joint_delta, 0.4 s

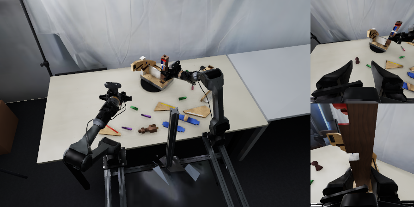R joints 10 119 -62 -46 -44 30, 492 -94 156, 73 64 -26, 66 -75 1, 36. L joints -34 43 -35 34 35 -40, 244 219 266, 84 -17 -51, -21 -98 -3, 48. Camera -560 166 1146, 62 -12 -78, -18 -98 0

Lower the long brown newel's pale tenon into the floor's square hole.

R499503499499501505487 L500500500500500500499
